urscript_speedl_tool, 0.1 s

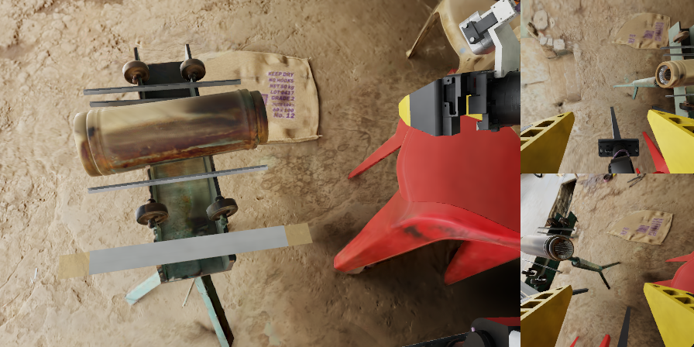R 256 342 306, -54 71 45, 82 32 47, 94. L -349 263 159, -8 90 44, 98 0 19, 94. Camera 1272, 10 87 49, 99 -11 0

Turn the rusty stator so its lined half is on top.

speedl(in_tool([-0.034, -0.064, 0.231, 1.07, 0.58, -0.67]), a=5) # right
rq_move(0) # right
speedl(in_tool([0.000, 0.000, 0.000, 0.00, 0.00, 0.00]), a=5) # left
rq_move(0) # left
